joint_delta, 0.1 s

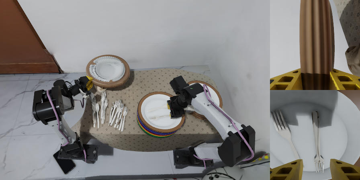R joints 28 77 64 -70 -9 107, 203 -170 156, 4 20 -98, -98 -20 -8, 34. L joints 20 104 30 63 66 99, 381 288 138, 69 -72 -8, -7 4 -100, 29. Camera -159 19 965, 51 1 -86, 5 -100 2

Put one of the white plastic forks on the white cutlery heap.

R523533533471474511500 L500500500500500500471
